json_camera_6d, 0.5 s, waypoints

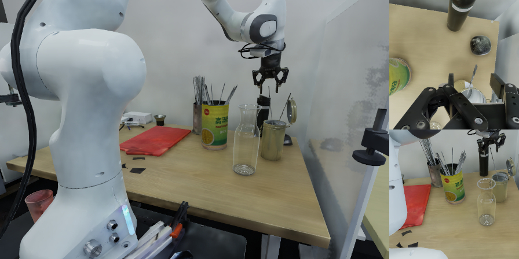R 323 -169 884, 16 80 58, 97 -2 -23, 60. Camera 386, 0 -95 -31
{"arm": {"position": [0.323, -0.169, 0.884], "rotation": [0.175, -0.604, 0.777, 0.972, -0.020, -0.235], "gripper": 0.060}}

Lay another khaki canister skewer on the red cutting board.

{"arm": {"position": [0.328, -0.163, 0.886], "rotation": [0.186, -0.586, 0.789, 0.971, -0.015, -0.239], "gripper": 0.060}}
